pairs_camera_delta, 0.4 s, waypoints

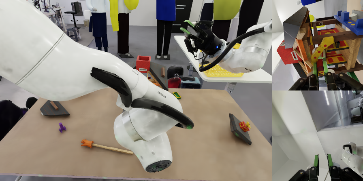R 187 -240 561, -84 -38 -38, -49 82 28, 23. L 23 0 656, -10 -56 83, -3 83 56, 16. Camera 577, 2 -82 -57

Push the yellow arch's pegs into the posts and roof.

L: position x=-1 y=+0 z=+1 rotation rx=-0.1 ry=+0.0 rz=+0.0 grip=+15
